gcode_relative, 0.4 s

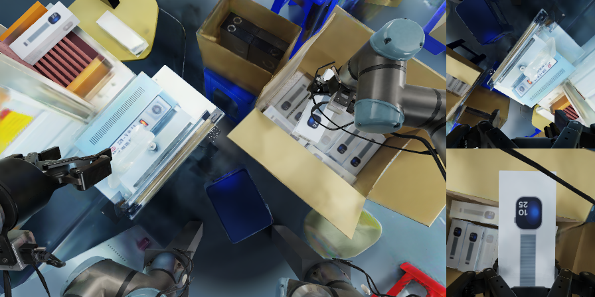R 598 -219 120, 0 0 -100, 45 90 -1, 77. L 374 330 415, 45 0 -89, -1 100 0, 88. Camera 343 73 780, 14 3 -99, 5 -100 -2

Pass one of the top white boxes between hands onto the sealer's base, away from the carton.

T1 G91 G1 X-19.4 Y54.8 Z49.1 A0.4 B0.2 C3.5 S61.6
